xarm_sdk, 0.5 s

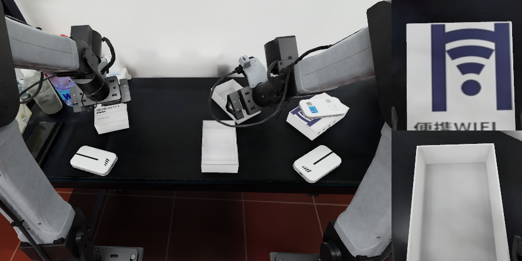R 414 -98 47, 56 39 -74, 54 -84 -3, 98. L 402 284 51, 44 14 -89, 30 -96 -1, 97. Camera -94 -8 519, 65 6 -76, 4 -100 -4
right.set_servo_cartesian([413.7, -98.3, 46.9, -177.6, -42.6, 31.4])
right.set_gripper_position(845)
left.set_servo_cartesian([402.1, 284.0, 50.9, -179.5, -27.5, 16.9])
left.set_gripper_position(842)

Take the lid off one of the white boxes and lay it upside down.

right.set_servo_cartesian([425.5, -94.2, 26.7, -179.4, -44.1, 32.7])
right.set_gripper_position(850)
left.set_servo_cartesian([408.7, 284.6, 19.1, -179.8, -28.5, 17.0])
left.set_gripper_position(850)
